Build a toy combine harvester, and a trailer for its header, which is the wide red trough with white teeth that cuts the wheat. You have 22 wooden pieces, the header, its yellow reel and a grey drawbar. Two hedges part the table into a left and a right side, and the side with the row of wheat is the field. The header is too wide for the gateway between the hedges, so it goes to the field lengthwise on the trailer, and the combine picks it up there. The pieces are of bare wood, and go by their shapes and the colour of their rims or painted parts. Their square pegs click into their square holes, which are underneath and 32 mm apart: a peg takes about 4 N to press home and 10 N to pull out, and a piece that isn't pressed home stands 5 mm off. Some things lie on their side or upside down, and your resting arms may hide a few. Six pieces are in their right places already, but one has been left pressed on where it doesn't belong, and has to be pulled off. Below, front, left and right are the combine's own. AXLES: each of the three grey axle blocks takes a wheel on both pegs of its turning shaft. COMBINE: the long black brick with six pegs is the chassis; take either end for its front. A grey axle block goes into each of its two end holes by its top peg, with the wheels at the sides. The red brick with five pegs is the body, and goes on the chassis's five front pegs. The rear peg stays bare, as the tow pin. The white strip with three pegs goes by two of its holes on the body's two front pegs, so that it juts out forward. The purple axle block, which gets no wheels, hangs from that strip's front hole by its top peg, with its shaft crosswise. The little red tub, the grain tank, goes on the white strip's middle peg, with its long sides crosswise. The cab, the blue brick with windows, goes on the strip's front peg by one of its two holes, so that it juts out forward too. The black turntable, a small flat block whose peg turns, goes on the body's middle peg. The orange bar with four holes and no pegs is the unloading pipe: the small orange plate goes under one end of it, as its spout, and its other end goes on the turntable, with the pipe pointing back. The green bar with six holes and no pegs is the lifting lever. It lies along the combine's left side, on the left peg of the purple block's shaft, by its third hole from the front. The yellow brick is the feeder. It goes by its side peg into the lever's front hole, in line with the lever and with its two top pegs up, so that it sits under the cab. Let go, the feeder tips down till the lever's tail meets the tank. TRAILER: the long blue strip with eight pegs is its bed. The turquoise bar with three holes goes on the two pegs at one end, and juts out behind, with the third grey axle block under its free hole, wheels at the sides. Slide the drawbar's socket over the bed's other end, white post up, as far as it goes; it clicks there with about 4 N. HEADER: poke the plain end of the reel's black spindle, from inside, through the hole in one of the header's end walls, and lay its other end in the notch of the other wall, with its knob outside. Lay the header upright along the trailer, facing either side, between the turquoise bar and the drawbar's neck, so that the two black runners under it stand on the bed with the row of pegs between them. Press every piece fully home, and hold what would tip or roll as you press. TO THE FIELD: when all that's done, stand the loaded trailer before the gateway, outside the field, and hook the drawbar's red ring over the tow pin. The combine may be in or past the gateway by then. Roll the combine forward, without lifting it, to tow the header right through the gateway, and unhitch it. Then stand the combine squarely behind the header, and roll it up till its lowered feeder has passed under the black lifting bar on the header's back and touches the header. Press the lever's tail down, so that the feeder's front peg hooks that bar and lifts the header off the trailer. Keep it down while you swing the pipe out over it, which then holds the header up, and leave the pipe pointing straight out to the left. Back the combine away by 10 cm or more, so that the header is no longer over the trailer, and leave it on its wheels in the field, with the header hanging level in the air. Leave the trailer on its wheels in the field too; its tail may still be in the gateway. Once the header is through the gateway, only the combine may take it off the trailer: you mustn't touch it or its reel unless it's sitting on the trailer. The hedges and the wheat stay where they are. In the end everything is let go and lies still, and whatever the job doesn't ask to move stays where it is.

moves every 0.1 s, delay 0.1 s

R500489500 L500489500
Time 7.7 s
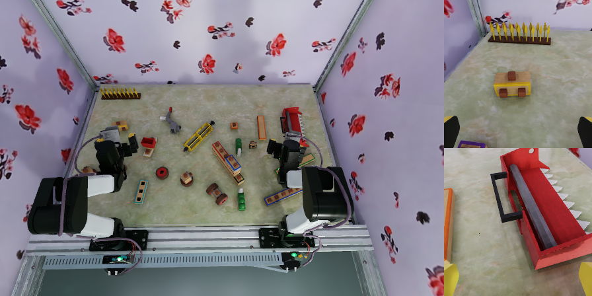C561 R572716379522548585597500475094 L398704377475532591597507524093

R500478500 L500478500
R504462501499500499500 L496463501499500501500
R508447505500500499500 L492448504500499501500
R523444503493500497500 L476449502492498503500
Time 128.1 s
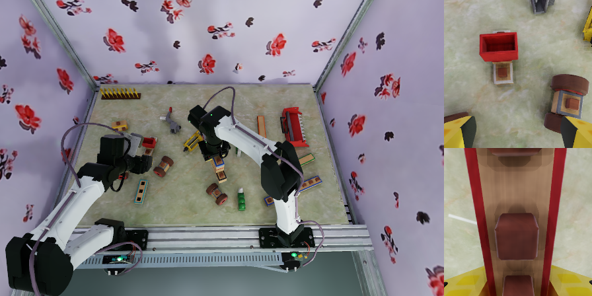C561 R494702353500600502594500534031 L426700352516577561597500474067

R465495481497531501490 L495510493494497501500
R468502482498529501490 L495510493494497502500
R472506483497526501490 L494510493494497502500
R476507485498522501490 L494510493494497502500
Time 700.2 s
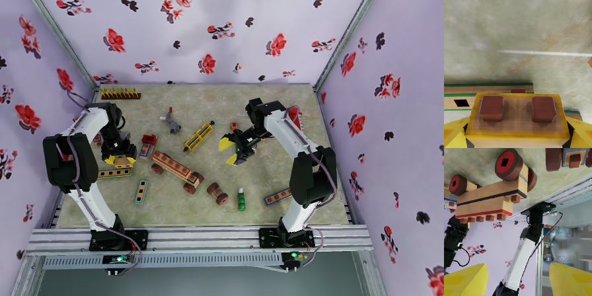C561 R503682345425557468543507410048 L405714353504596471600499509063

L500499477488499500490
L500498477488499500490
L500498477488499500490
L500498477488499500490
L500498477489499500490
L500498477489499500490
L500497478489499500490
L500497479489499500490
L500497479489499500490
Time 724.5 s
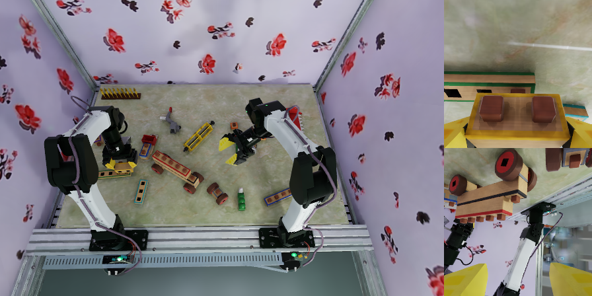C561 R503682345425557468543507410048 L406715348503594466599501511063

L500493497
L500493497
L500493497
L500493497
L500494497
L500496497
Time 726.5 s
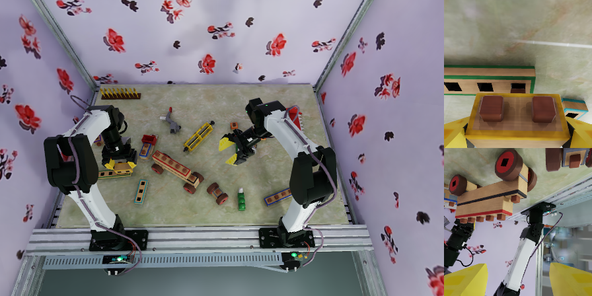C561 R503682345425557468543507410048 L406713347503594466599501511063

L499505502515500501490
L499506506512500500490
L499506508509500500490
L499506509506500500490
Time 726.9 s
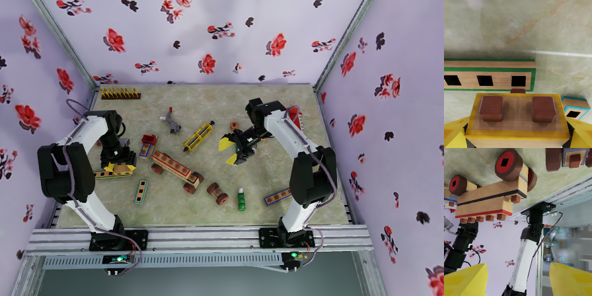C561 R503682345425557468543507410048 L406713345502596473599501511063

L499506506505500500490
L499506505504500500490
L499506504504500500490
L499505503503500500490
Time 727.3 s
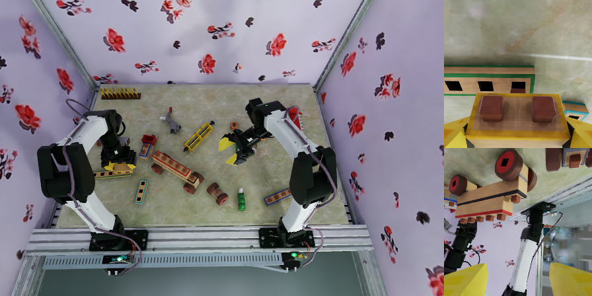C561 R503682345425557468543507410048 L406713346502597475599501511063

L499505503503500500490
L499505503503500500490
L499505503503500500490
L499505503503500500490
L499505503503500500490
L499505503503500500490
L499504503503500500490
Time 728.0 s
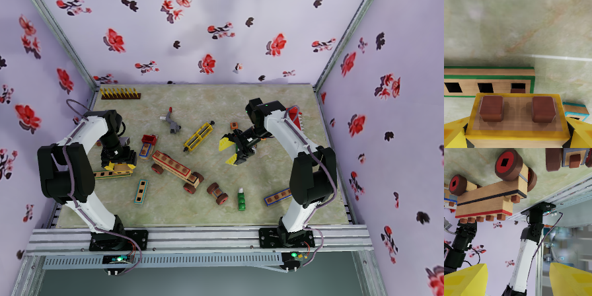C561 R503682345425557468543507410048 L406714346502597476599501511063

L499502503
L500500502
hold
hold
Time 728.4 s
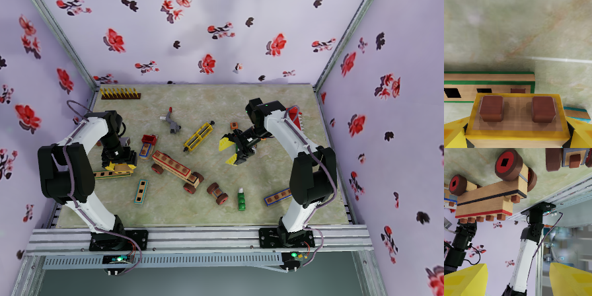C561 R503682345425557468543507410048 L406715347502597477599501511063

hold
hold
hold
hold
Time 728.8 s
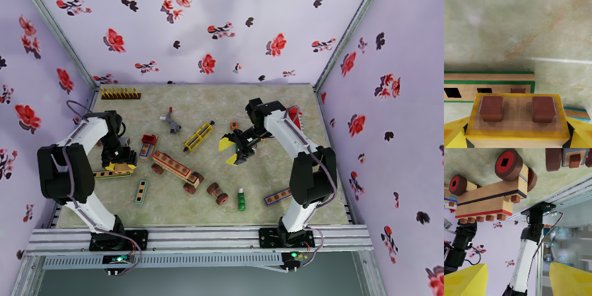C561 R503682345425557468543507410048 L406715347502597478599501511063

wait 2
L500502500
L500504500
L500505500
L500505501
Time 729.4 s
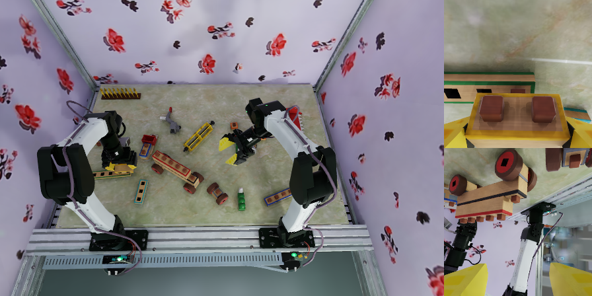C561 R503682345425557468543507410048 L406715347502598478599501511063

L500504501
L500503501
L500503500
L500502500
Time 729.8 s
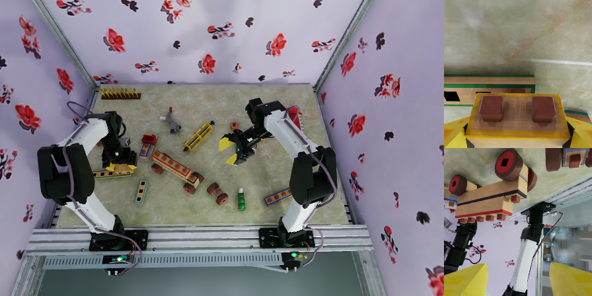C561 R503682345425557468543507410048 L406716347502598479599501511063

L500502500
L500502500
L500502500
L500502500
L500502500
L500502500
L500502500
L500502500
L500502500
L500502499
L500502498
L500502497
L500502496
L500502495
L500502494
L500502493
L500501492
L500501492
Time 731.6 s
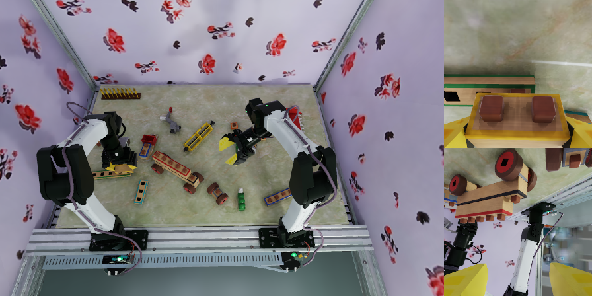C561 R503682345425557468543507410048 L406716347502598480599501511063

L500501492
L500501492
L500501492
L500501493
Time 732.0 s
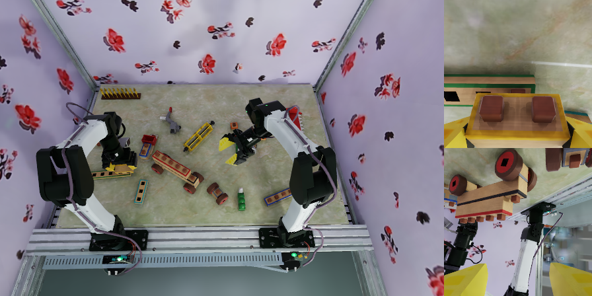C561 R503682345425557468543507410048 L406716347502598480599500511063

L500501494
L500501495
L500501495
L500501495
L500501495
L500501495
L501501496
L500501496
L500501496
L500500496
L500500496
L500501496
L500501496
L500501496
L500501496
L500502497496500500490
L500503498494500499490
L500503499492500499490
L500504500489500499490
L500505501488500499490
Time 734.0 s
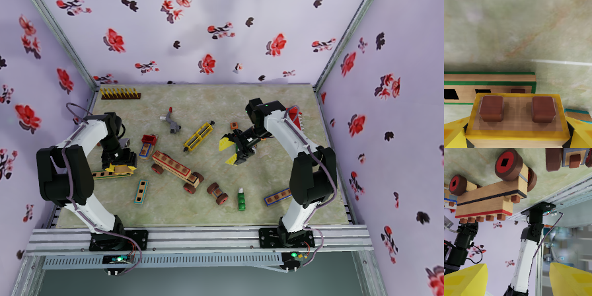C561 R503682345425557468543507410048 L406716346502597477599500511063

L500506502488500499490
L500507502489500499490
L500508503489500499490
L500509502492500500490
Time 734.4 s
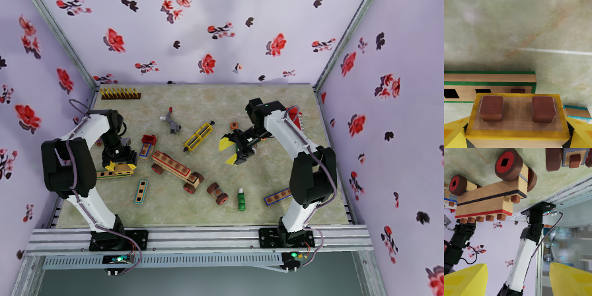C561 R503682345425557468543507410048 L406716347503595468599501511063

L500509501495500500490
L500509501497500500490
L500509501497500500490
L500509501497500500490
L500509501497500500490
L500509501497500500490
L500509501497500500490
L500509501497500500490
L500509501497500500490
L500509501497500500490
L500509501497500500490
L500509501497500500490
L500509501497500500490
L500509501497500500490
L500505499498500500490
L500502497500500500490
L501502497
L501502496
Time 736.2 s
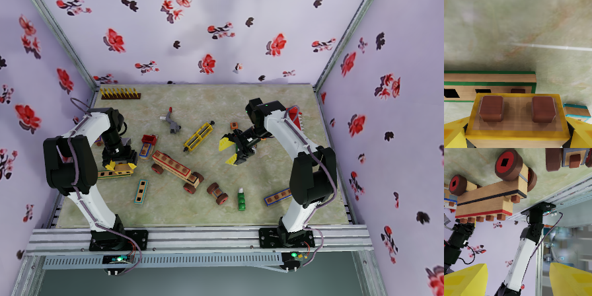C561 R503682345425557468543507410048 L406716347503594467599501511063

L501502496
L501502495
L501502494
L501502494
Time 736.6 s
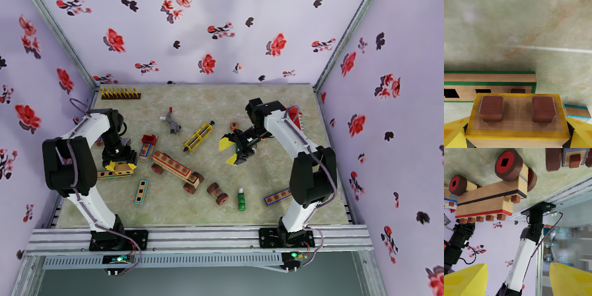C561 R503682345425557468543507410048 L406716347503595469599501511063

L501502493
L501502492
L501502492497500500490
L501502492496500500490
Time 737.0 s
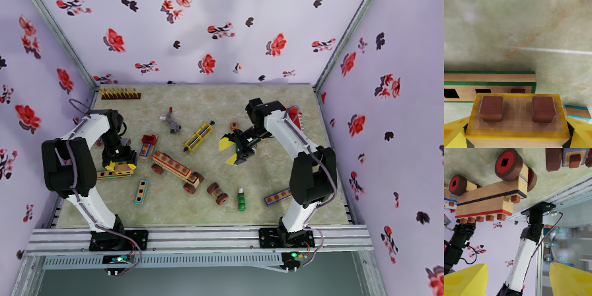C561 R503682345425557468543507410048 L406716347503595470599501511063

L501502493496500500490
L501502493496500500490
L501502493496500500490
L501502493496500500490
L501502493496500500490
L501502493496500500490
L501502493496500500490
L501502493496500500490
L501502493496500500490
L501502493496500500490
L501502493496500500490
L501502493497500500490
L501501493
L501501493499500500490
L501501493
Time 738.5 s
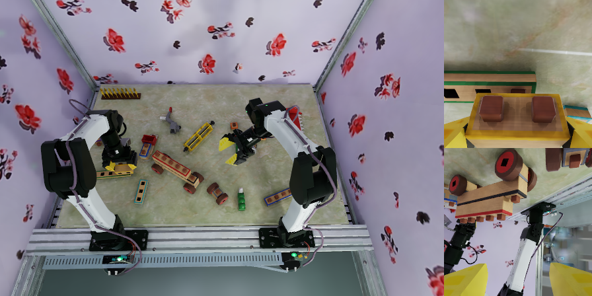C561 R503682345425557468543507410048 L406716347503596471599501511063

L501501493500500500490
L501500496
L500496504504500500490
L500495506504500501490
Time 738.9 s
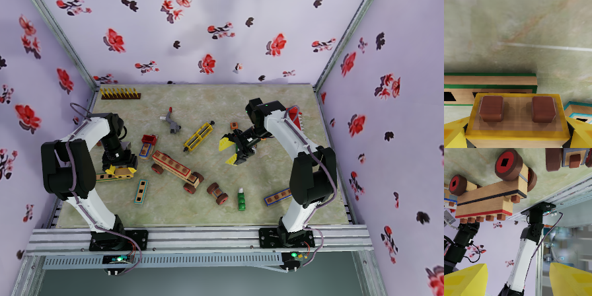C561 R503682345425557468543507410048 L406717343503595468599501511063

L500495507504500501490
L500495507504500500490
L500495507504500500490
L500495507504500501490
L500495507504500501490
L500495507504500500490
L500495507504500500490
L500495507504500501490
L500495507504500501490
L500495507504500501490
L500495507504500501490
L500503507500500500490
L500512506495500500490
L500515509496500500490
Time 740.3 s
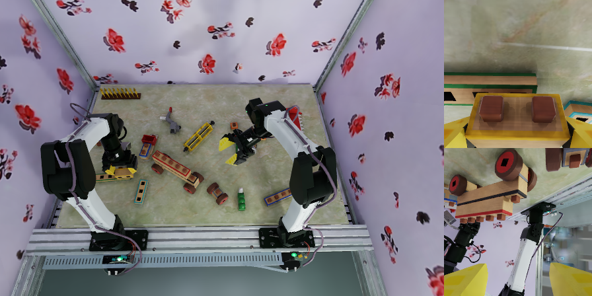C561 R503682345425557468543507410048 L406717343503595468599501511063

L499518512498500500490
L499519513
L499519515503500500490
L499519514
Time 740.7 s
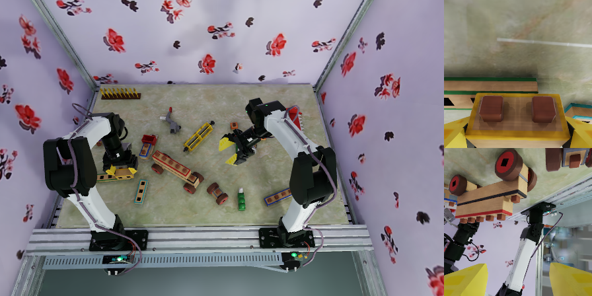C561 R503682345425557468543507410048 L406718343503594465599501511063

L499519514
L499519514
L499519514
L500513511501500500490
L500508507500500500490
L500504504499500500490
L500499501497500500490
L500496501
L500492501
L500493502
L500493503
L500494505
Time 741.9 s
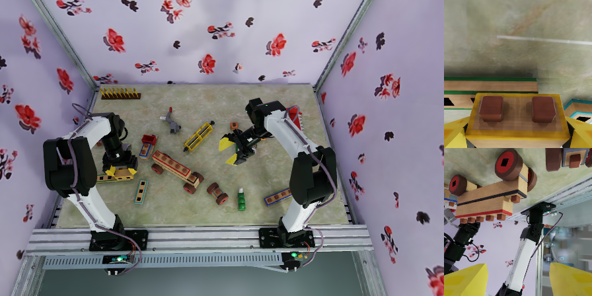C561 R503682345425557468543507410048 L406718342504593463599501511063

L500495506
L499495506
L499495507
L500495507
L500495507
L499496506
L500496506
L500496506
L500496506
L499496506
L500499503
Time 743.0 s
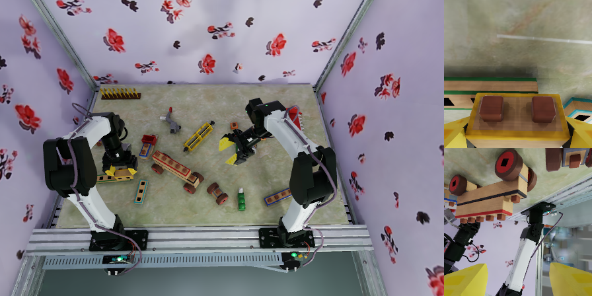C561 R503682345425557468543507410048 L406717342504593463599501511063

L500504499
L500505498499500500518
L500505498499500500518
L500504500500500500516
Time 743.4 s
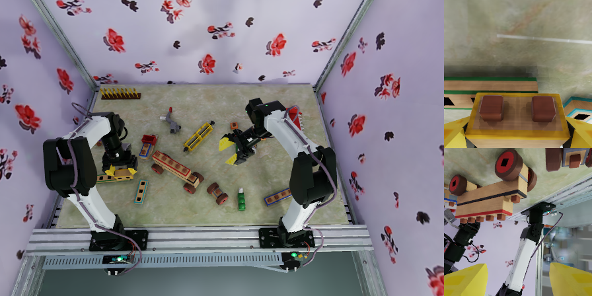C561 R503682345425557468543507410048 L406717342504593462599501511079

L500504501
L500504501
L500504501
L500496504
L499489507
L499479511
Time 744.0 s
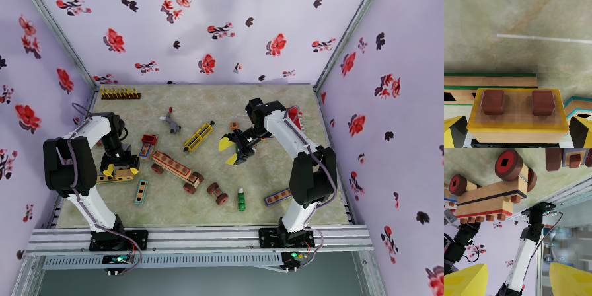C561 R503682345425557468543507410048 L406717342504592462599501511080

L498471516
L495473522506499501500
L493478526511498501500
L489492528516497502478
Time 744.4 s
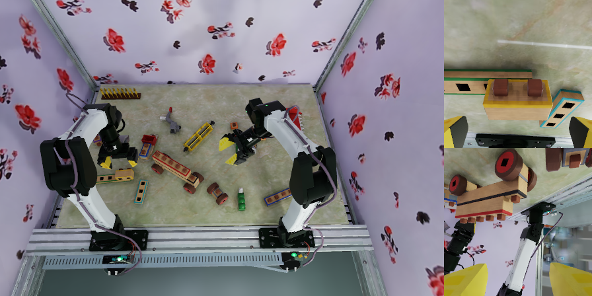C561 R503682345425557468543507410048 L405710347503594467599501512080

L486501532521496502478
L483507539527496503488
L481511541530496504500
L480513544532496505500
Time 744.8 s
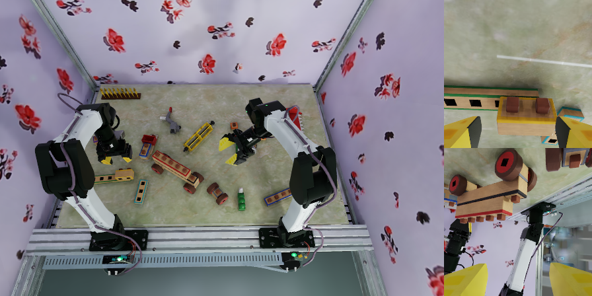C561 R503682345425557468543507410048 L402711352503598480599500516058

L479513547534497505500
L478511548535497506500
L476507550536497507500
L476502551537497508500
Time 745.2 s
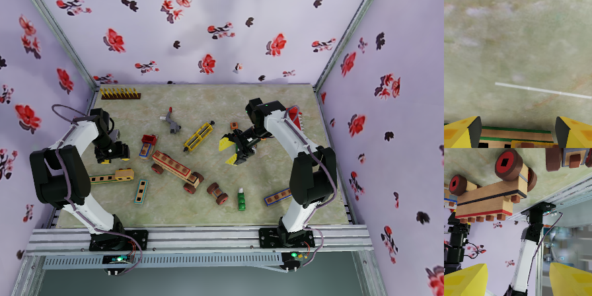C561 R503682345425557468543507410048 L396719358499600504598500522058

L475498551538497509500
L474493550539497509500
L473488549539496510500
L472483547539496511500
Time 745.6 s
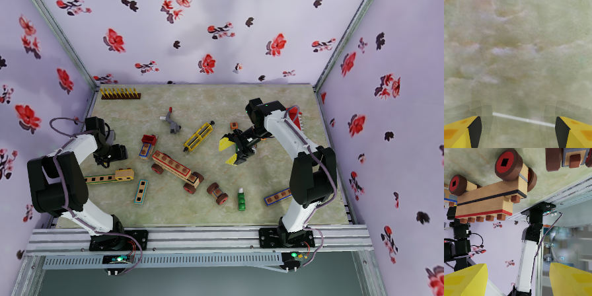C561 R503682345425557468543507410048 L390725363493596527596499527058

L473478546540497511500
L472473543540497512500
L472469540540497513500
L474466535540497513500
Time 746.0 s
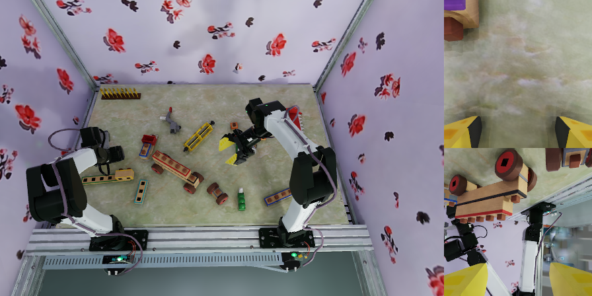C561 R503682345425557468543507410048 L385726366486587547595499530058

L475463531540497514500
L476458527539497514500
L476454524539497515500
L476451522540496515500
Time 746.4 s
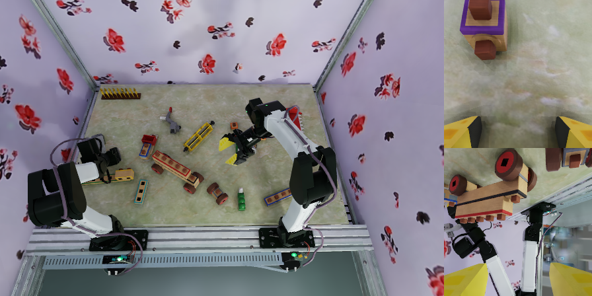C561 R503682345425557468543507410048 L380726367476572565594500535058

L476447521541497516500
L478453525536498515500
L482461527530499513500
L487464526525500511500
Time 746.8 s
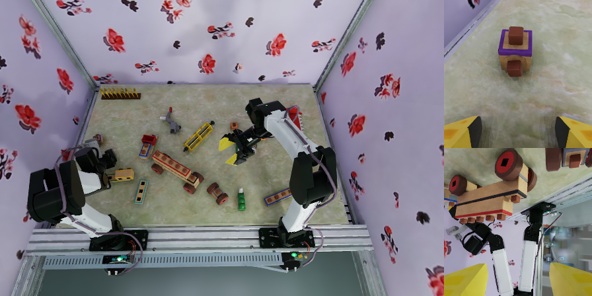C561 R503682345425557468543507410048 L375723368467554578592500539058

L491468520520500509500
L493472515515500507500
L495478511511500505500
L496484508508500504500
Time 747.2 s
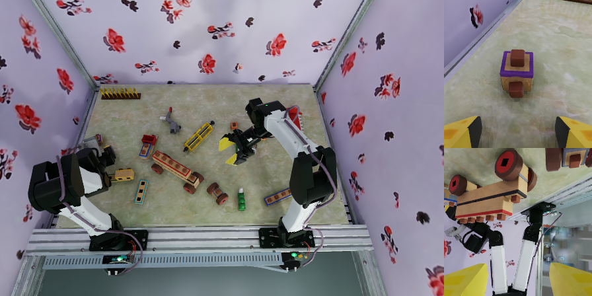C561 R503682345425557468543507410048 L373721371466546582592500539058

L496484508508500504500
L496484508508500504500
L496484508508500504500
L496484508508500504500
L496484508508500504500
L496484507508500504500
L497485506507500504500
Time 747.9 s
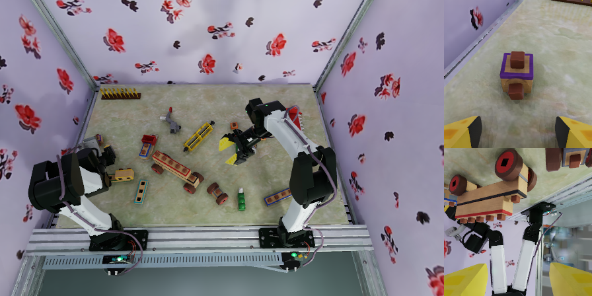C561 R503682345425557468543507410048 L373721371465545582592500539058

L497486506507500503500
L497487505506500503500
L498488505505500503500
L498489504505500502500
